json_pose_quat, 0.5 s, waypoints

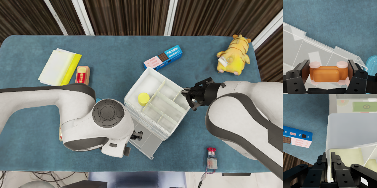R 435 -156 242, 35 53 -78, -84 54 0, 5. L 287 54 115, -1 -5 -100, 15 99 -5, 53. Camera 192 -17 845, 35 3 -94, 7 -100 -1
{"right": {"position": [0.435, -0.156, 0.242], "rotation": [0.295, -0.450, 0.828, 0.159], "gripper": 0.005}, "left": {"position": [0.287, 0.054, 0.115], "rotation": [0.004, -0.075, -0.997, 0.023], "gripper": 0.053}}

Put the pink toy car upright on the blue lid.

{"right": {"rotation": [0.295, -0.449, 0.828, 0.159], "gripper": 0.000}, "left": {"position": [0.309, 0.107, 0.136], "rotation": [-0.010, 0.211, -0.977, 0.044], "gripper": 0.013}}
